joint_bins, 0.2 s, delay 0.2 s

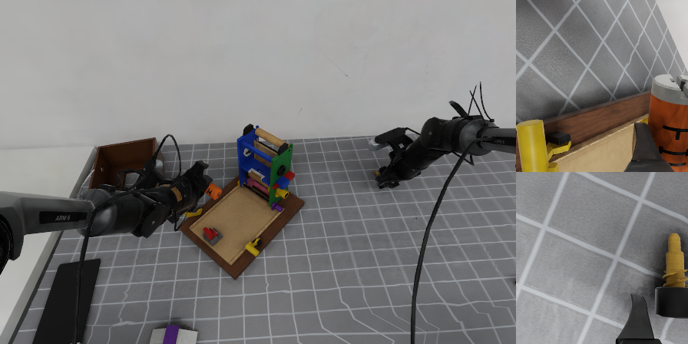R joints 0 127 -84 10 34 -33, 479 -280 19, 28 9 -96, 42 -91 4, 42. L joints -15 105 -42 14 -18 -82, 414 176 96, 73 -29 -62, 41 -54 73, 28. Camera 11 38 597, 66 2 -75, 0 -100 -3

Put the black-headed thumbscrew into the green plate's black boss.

128 128 128 128 128 128 106 128 130 130 134 117 121 0
